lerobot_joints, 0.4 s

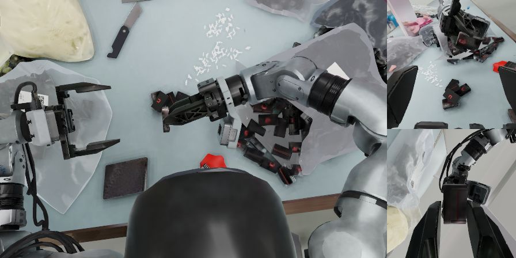R joints -80 -48 82 11 -70 -27 -49, 225 49 142, -25 96 -13, -49 -1 87, 22. L joints -20 61 -8 14 -54 -24 -88, 232 146 154, 8 -99 -9, -96 -5 -27, 82. Camera 109 18 698, 16 -1 -99, -9 -100 0
{"right_j1.pos": -79.6, "right_j2.pos": -47.7, "right_j3.pos": 81.7, "right_j4.pos": 10.7, "right_j5.pos": -70.0, "right_j6.pos": -27.3, "right_j7.pos": -48.6, "right_grip.pos": 27, "left_j1.pos": -20.1, "left_j2.pos": 60.6, "left_j3.pos": -8.3, "left_j4.pos": 13.7, "left_j5.pos": -53.5, "left_j6.pos": -24.3, "left_j7.pos": -87.8, "left_grip.pos": 100}

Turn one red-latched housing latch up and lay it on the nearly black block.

{"right_j1.pos": -77.4, "right_j2.pos": -46.5, "right_j3.pos": 81.5, "right_j4.pos": 12.7, "right_j5.pos": -69.5, "right_j6.pos": -26.3, "right_j7.pos": -52.9, "right_grip.pos": 11, "left_j1.pos": -24.7, "left_j2.pos": 58.8, "left_j3.pos": -15.4, "left_j4.pos": 15.2, "left_j5.pos": -54.7, "left_j6.pos": -29.5, "left_j7.pos": -88.6, "left_grip.pos": 82}
